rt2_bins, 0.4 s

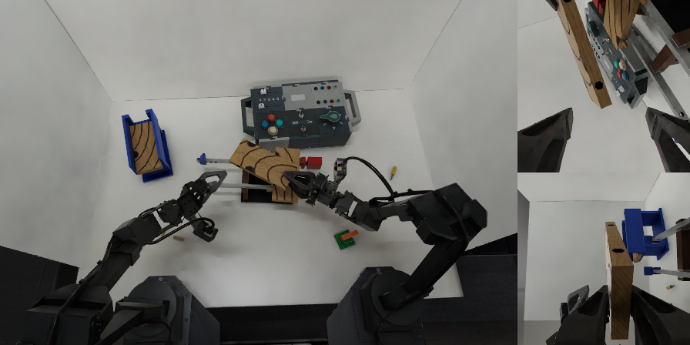R 307 -51 213, 52 85 0, 1 -1 -100, 16. L 301 131 228, 64 -69 -33, 1 44 -90, 67. Camera -20 32 1017, 39 -1 -92, -4 -100 -1

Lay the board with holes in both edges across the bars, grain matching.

0 127 142 121 127 128 72 255 140 125 131 158 149 171 0
